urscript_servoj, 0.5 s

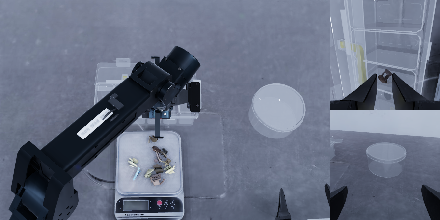R joints 0 1 1 -13 -5 -3, 238 -291 112, 97 8 -22, 9 -99 4, 88. L joints -39 136 129 -62 -16 53, 459 10 71, 41 3 -91, -91 -3 -41, 16. Camera 8 14 892, 46 -3 -89, 2 -100 4
servoj([-0.0069, 0.0118, 0.0123, -0.2199, -0.0841, -0.0540]) # right
rq_move(0) # right
servoj([-0.6863, 2.3779, 2.2464, -1.0821, -0.2862, 0.9216]) # left
rq_move(208) # left

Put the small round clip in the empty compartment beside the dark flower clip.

servoj([-0.6734, 2.3995, 2.1992, -1.0027, -0.2876, 0.9340]) # left
rq_move(221) # left
